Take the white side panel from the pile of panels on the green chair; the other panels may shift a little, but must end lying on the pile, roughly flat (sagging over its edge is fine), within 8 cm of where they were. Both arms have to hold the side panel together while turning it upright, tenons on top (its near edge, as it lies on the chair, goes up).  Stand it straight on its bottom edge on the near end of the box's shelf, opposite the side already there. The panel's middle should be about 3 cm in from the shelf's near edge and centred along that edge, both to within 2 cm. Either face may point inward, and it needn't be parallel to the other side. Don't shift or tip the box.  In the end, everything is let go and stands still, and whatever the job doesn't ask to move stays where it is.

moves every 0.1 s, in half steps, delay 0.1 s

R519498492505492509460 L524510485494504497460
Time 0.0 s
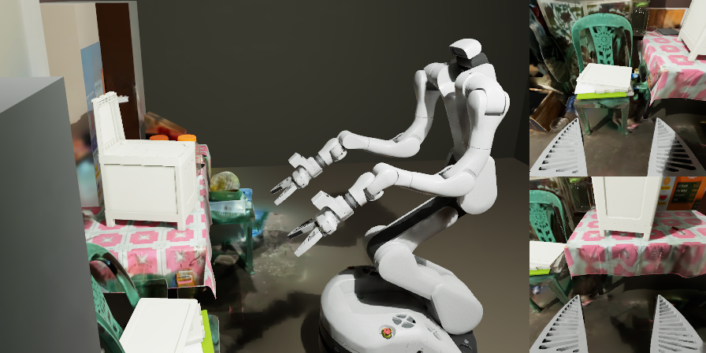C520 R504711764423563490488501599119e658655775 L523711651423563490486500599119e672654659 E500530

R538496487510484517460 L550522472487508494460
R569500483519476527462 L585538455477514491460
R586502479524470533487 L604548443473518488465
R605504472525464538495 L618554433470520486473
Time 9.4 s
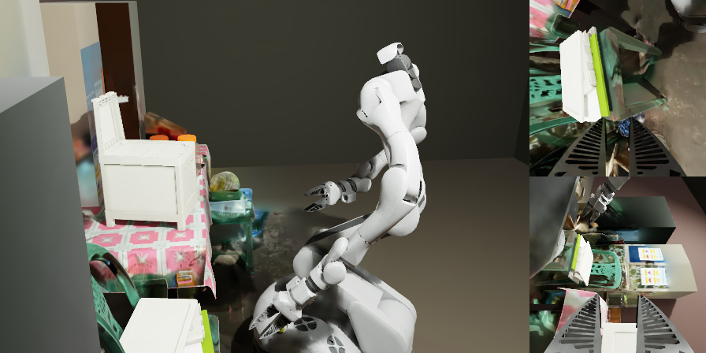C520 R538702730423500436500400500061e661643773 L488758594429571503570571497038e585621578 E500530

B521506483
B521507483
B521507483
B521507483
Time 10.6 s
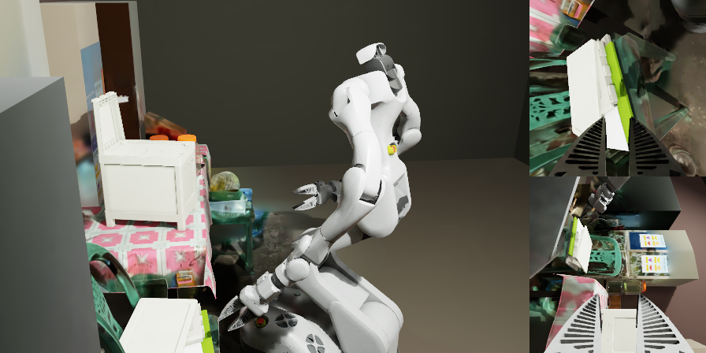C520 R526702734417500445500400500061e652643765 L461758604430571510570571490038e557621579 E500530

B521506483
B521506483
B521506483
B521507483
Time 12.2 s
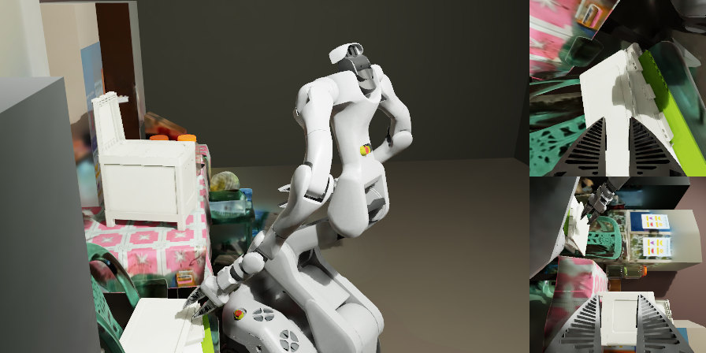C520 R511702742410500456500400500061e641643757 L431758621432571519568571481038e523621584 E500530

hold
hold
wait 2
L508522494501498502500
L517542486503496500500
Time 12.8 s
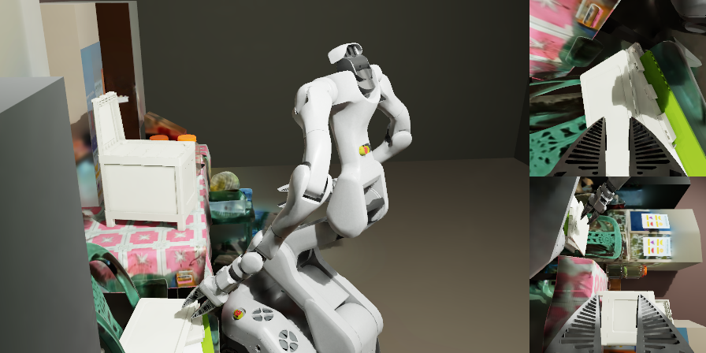C520 R511702742410500456500400500061e640643757 L432761620431570518568571482038e522623585 E500530

L511544491
L497536500
L484520502
L474504502
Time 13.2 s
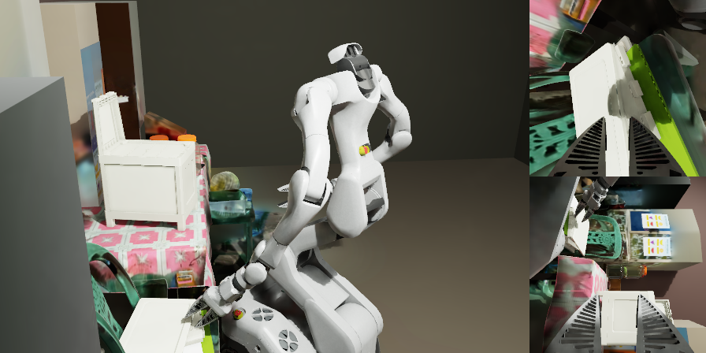C520 R511702742410500456500400500061e640643757 L432767618431570518568571483038e521627588 E500530

L474502500
L473502498
L493506501
L512512506
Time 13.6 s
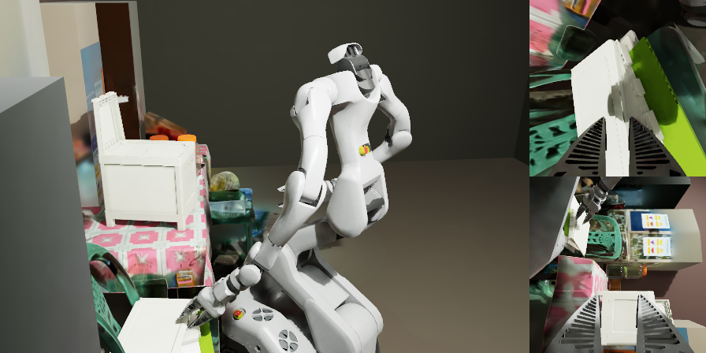C520 R511702742410500456500400500061e640643757 L428767618431570518568572482038e519628589 E500530

L533514510
L548514513
L562514515
L567514511
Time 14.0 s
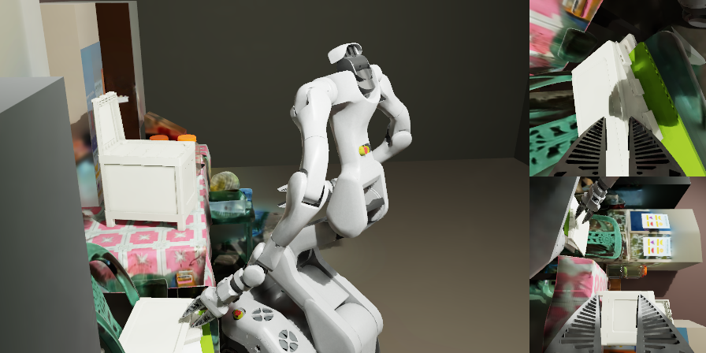C520 R511702742410500456500400500061e640643757 L433767620430568519566573483037e522628589 E500530

L569516510
L569516510
L569516510
L570516509
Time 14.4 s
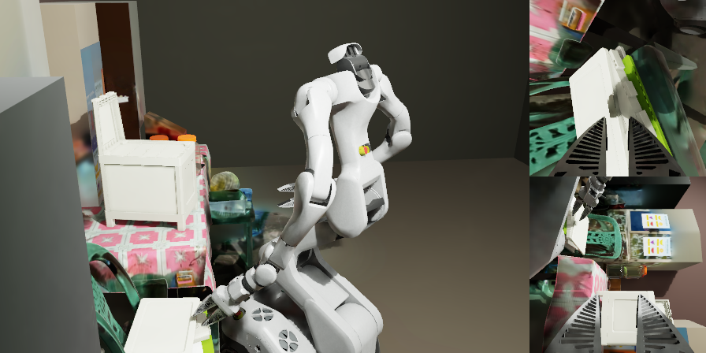C520 R511702742410500456500400500061e640643757 L443767623429568519566573483036e527628588 E500530

L567518508
L565518508
L557502509500502503500
L553486509502504509500
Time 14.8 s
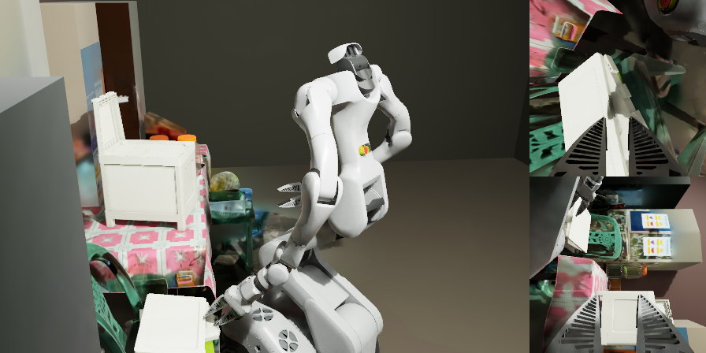C520 R511702742410500456500400500061e640643757 L453767625428567520565574483037e532629589 E500530

L553488509507506515526
L554494511508508519526
L540510509506508521514
L524520512506508521500
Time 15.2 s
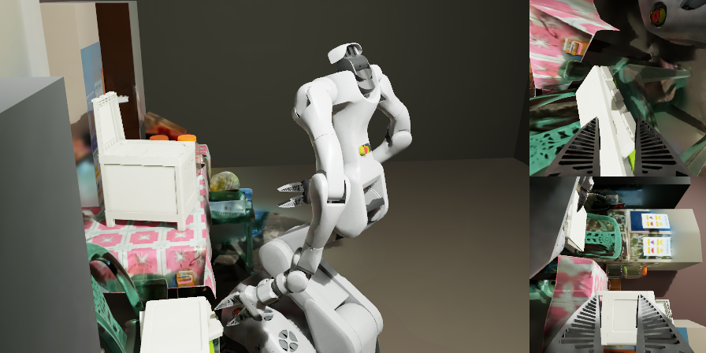C520 R511702742410500456500400500061e640643757 L462766626422557526554582482062e536632592 E500530

L507516509505504513500
L497506510
L497500510
L501500507
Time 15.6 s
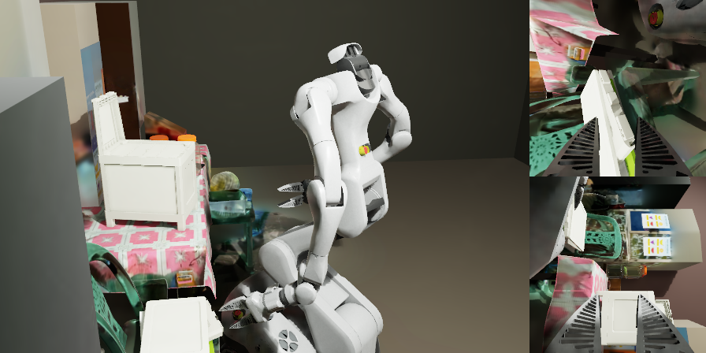C520 R511702742410500456500400500061e640643757 L463768626419552528549585483063e535638597 E500530

L501500507
L501500507
L501500504
hold
hold
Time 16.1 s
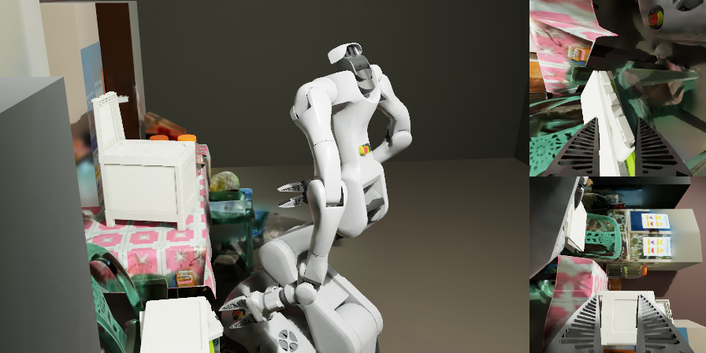C520 R511702742410500456500400500061e640643757 L463768627419552528549585483063e535637597 E500530

hold
hold
L484486499498498491477
L469472496496496485477
L449464484492492481490
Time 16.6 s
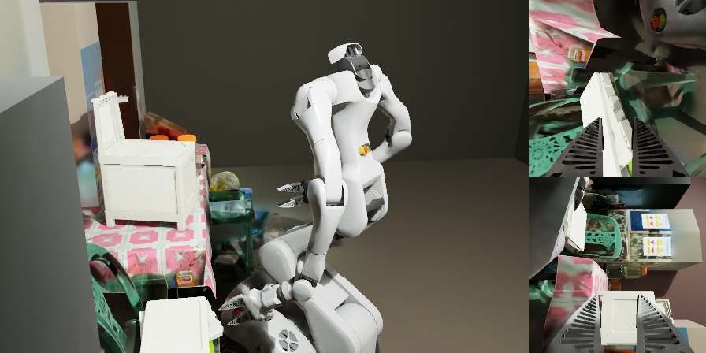C520 R511702742410500456500400500061e640643757 L458765628423558526555582483037e534632592 E500530

L441470480490490475500
L436490486493492478500
L437512488494492482500
L457524490495494491500
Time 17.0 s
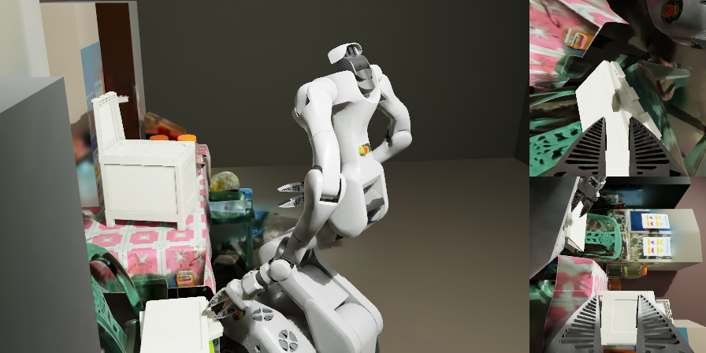C520 R511702742410500456500400500061e640643757 L446764626431569519567572483038e530627587 E500530

L478524497
L508528497
L516518500
L534516504
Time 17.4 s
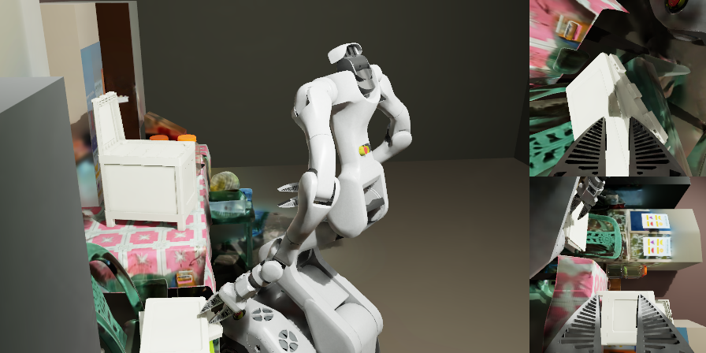C520 R511702742410500456500400500061e640643757 L446768627430569519567573483038e529629589 E500530

L549514507
L555514505
L554512501
L546498500500500503500
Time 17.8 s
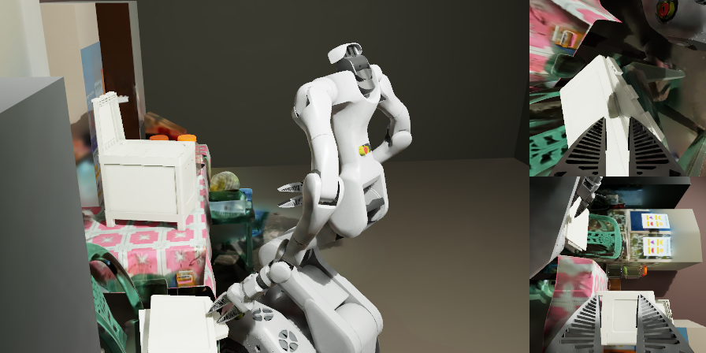C520 R511702742410500456500400500061e640643757 L455769629430569519566573483038e533630589 E500530

L537482502502502509500
L535484503504502518526
L538492506506504523525
L531512504506504521514
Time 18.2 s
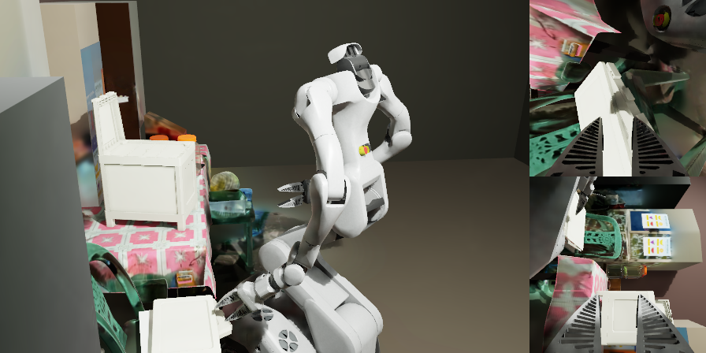C520 R511702742410500456500400500061e640643757 L461766631423559523557580484061e536632592 E500530

L514520502506502518500
L501514502503500510500
L497506502
hold
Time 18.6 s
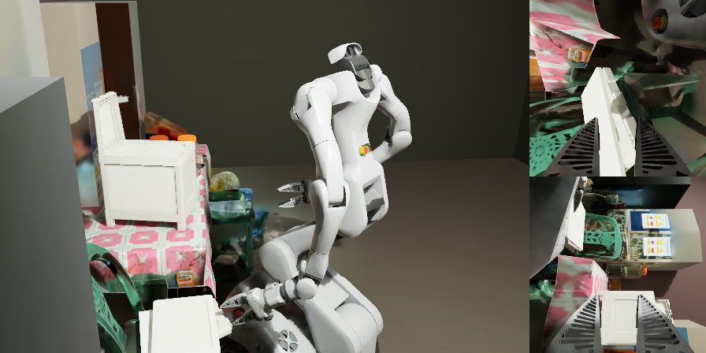C520 R511702742410500456500400500061e640643757 L463768631419552525550585485063e537639598 E500530

hold
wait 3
L501518502
L502536506500496500500
L482542516
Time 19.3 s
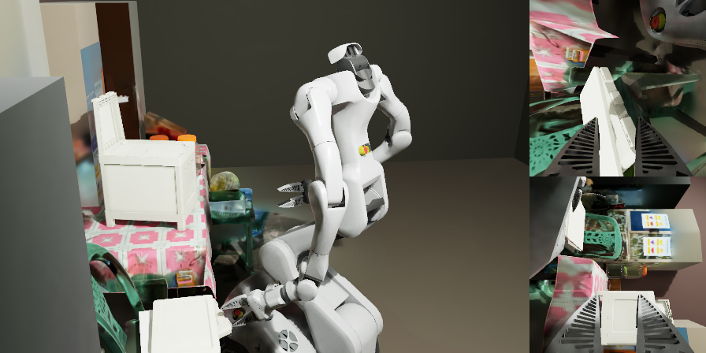C520 R511702742410500456500400500061e640643757 L464772631419553524550585485063e535641602 E500530

L463540521501494502500
L451524518
L448510518
L454504513
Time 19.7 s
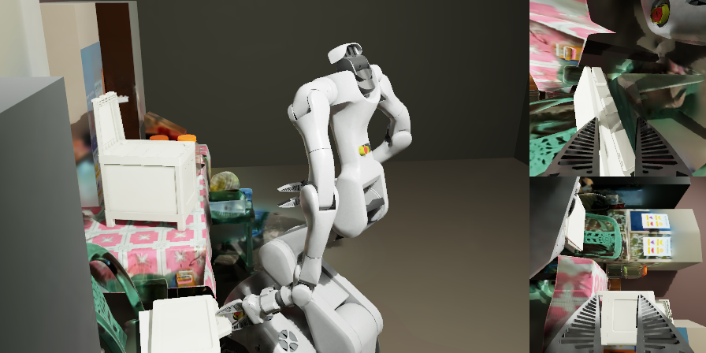C520 R511702742410500456500400500061e640643757 L456777635418552523550585486063e530647610 E500530

L458502508
L473500501
L488500497
L496502495
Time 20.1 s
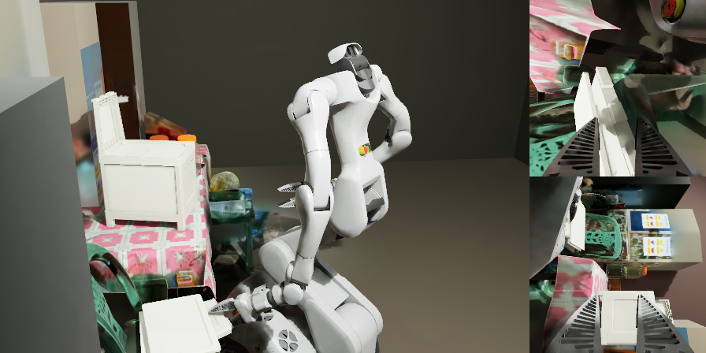C520 R511702742410500456500400500061e640643757 L451777637418552523550586486063e527648611 E500530

L496500495
L498500494
L499502493
L499502493
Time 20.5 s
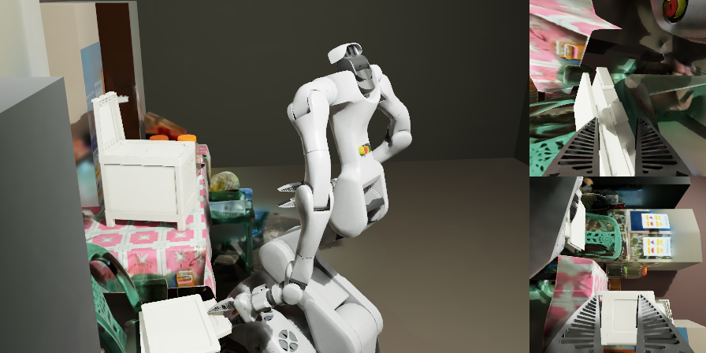C520 R511702742410500456500400500061e640643757 L451777636418552523550585486063e527648611 E500530

hold
hold
hold
L498494501502500499460
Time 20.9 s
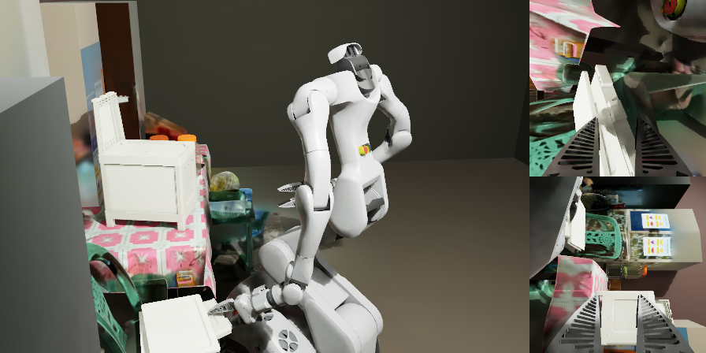C520 R511702742410500456500400500061e640643757 L451777636418552523550586487059e528647610 E500530

L498490501502500499460
L512480499502502499460
L523472497503502498460
L543468500509502495460
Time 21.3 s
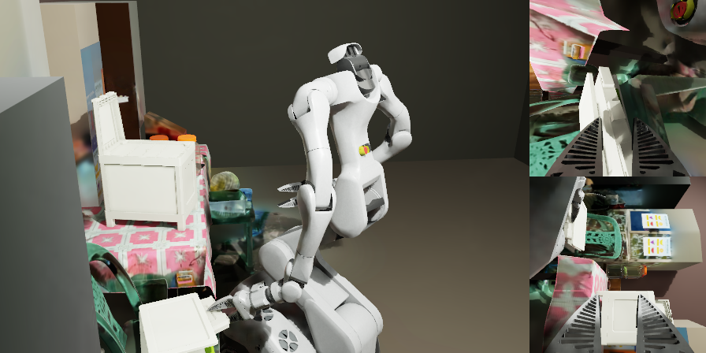C520 R511702742410500456500400500061e640643757 L451771638417550525549586490046e531644605 E500530

L562472502515500496460
L558466503519502495460
L544458501523502494460
L519448495522502496460
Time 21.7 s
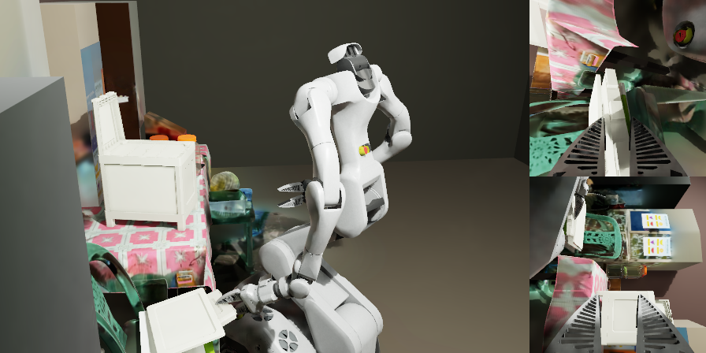C520 R511702742410500456500400500061e640643757 L458762638418547533551586503038e534637597 E500530

L501446489522502496462
L494448489519504495464
L494452492518504496467
L503476498510504497469e508480484
